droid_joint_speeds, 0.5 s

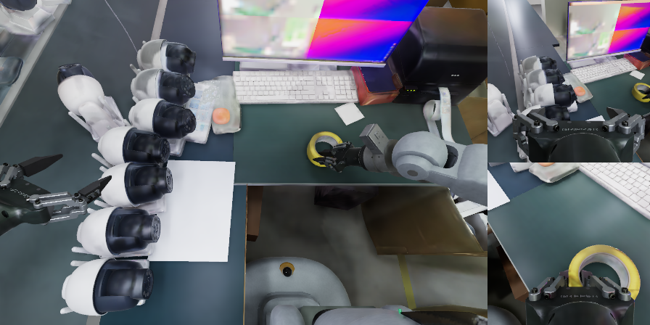R joints -20 46 -55 98 59 -35 6, 457 -38 32, 35 46 -81, 79 -61 -1, 21. L joints 142 -53 -112 -121 -53 35 53, 298 454 362, 74 -34 -58, -39 -92 5, 102. Camera 146 191 749, 38 0 -93, 0 -100 0

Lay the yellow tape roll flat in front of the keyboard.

[0.09, 0.00, -0.11, 0.00, 0.08, 0.05, 0.04, 0.54, 0.00, 0.00, 0.00, 0.00, 0.00, 0.00, 0.00, 0.00]
